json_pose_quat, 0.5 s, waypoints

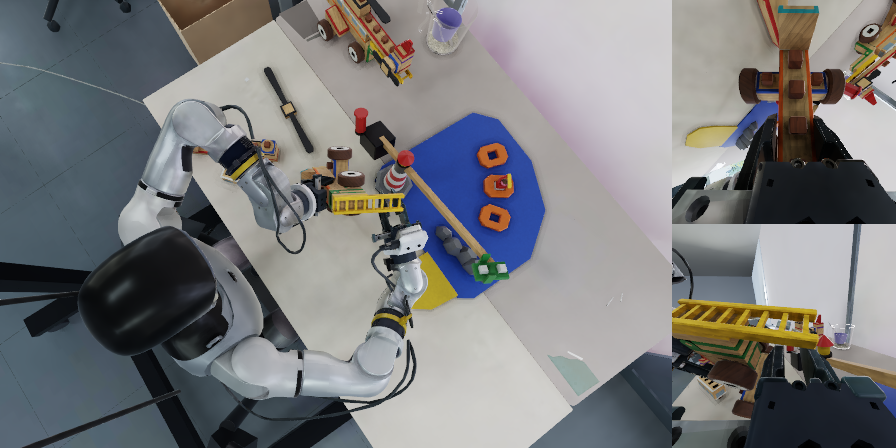R 367 -47 200, 40 89 20, 91 -39 -12, 16. L 300 42 157, 69 2 -73, 55 64 54, 31. Camera 177 -135 900, 11 15 -98, 78 -63 0
{"right": {"position": [0.367, -0.047, 0.200], "rotation": [0.458, -0.551, -0.310, -0.625], "gripper": 0.016}, "left": {"position": [0.300, 0.042, 0.157], "rotation": [0.331, 0.389, 0.844, 0.165], "gripper": 0.031}}

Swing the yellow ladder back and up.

{"right": {"position": [0.366, -0.047, 0.205], "rotation": [0.460, -0.547, -0.311, -0.627]}, "left": {"position": [0.300, 0.042, 0.156], "rotation": [0.333, 0.389, 0.844, 0.163], "gripper": 0.000}}
